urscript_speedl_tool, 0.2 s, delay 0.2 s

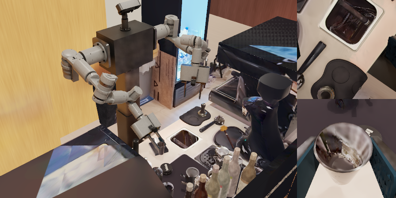R 67 1163 1245, 58 56 -59, -71 -2 -71, 41. L 255 995 1488, -5 97 -24, -97 0 22, 78. Base. Camera 1282, 0 56 83, 100 0 0

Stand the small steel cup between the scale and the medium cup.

speedl(in_tool([-0.169, 0.059, -0.111, 0.22, -0.10, -0.11]), a=5) # right
rq_move(255) # right
speedl(in_tool([0.000, 0.000, 0.000, 0.00, 0.00, 0.00]), a=5) # left
rq_move(44) # left
set_base([0.000, 0.000, 0.00])
